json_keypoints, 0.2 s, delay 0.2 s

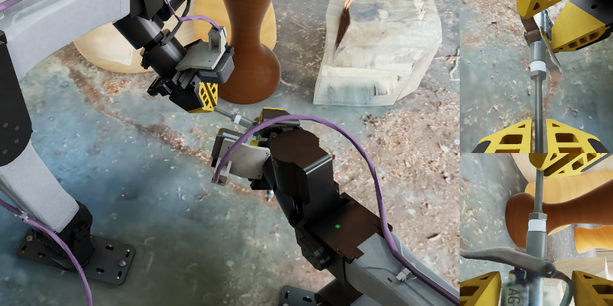R 228 -42 165, 80 49 -36, 47 -12 87, 48. L 250 51 179, -15 -65 -75, -99 14 8, 5. Camera -127 -81 708, 48 12 -87, 25 -97 0
{"right": {"points": [132.2, -99.9, 208.1, 211.7, -37.5, 135.2, 243.7, -45.9, 194.3]}, "left": {"points": [267.6, 128.7, 268.5, 237.2, 53.0, 179.6, 262.2, 49.5, 177.6]}}

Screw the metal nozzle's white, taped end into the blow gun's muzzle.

{"right": {"points": [139.7, -102.3, 218.7, 213.0, -37.6, 144.9, 242.0, -43.8, 185.1]}, "left": {"points": [257.3, 128.9, 267.6, 238.6, 51.1, 177.6, 258.3, 47.9, 178.5]}}
